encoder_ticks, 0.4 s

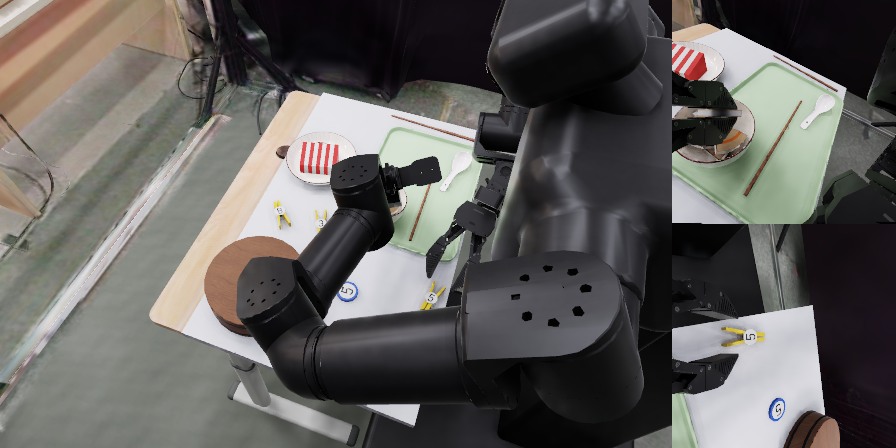R joints -38 -71 125 -117 -17 -14 -15, 88 -96 27, 18 76 -62, 97 -23 1, 49. L joints -62 12 -103 -103 -11 28 -33, 258 -239 98, 6 -65 -76, -48 65 -59, 9. Camera 128 427 909, 21 -54 -82, -93 -36 0
1613,1238,3469,716,1858,1892,1877,49,1341,2189,875,873,1922,2364,1671,9

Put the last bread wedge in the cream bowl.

1622,1270,3463,750,1846,1877,1872,12,1374,2181,885,904,1893,2347,1667,22
